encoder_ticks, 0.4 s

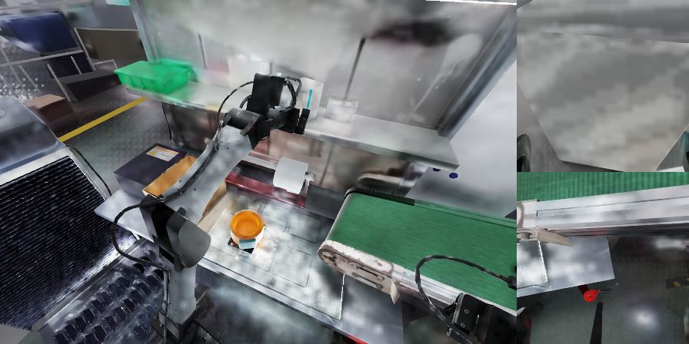R joints -12 78 98 -83 -6 -11, 281 -270 311, 46 1 -89, 1 -100 -1, 98. L joints 0 109 126 -35 -1 0, 553 241 431, 95 3 -31, 3 -100 -1, 97. Camera 26 11 731, 61 39 -69, 55 -84 1
1913,2934,3160,1105,1979,1928,98,2052,3288,3486,1645,2034,2049,97

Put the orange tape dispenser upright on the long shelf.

1913,2934,3160,1105,1979,1928,98,2018,3123,3307,1713,1852,1981,98
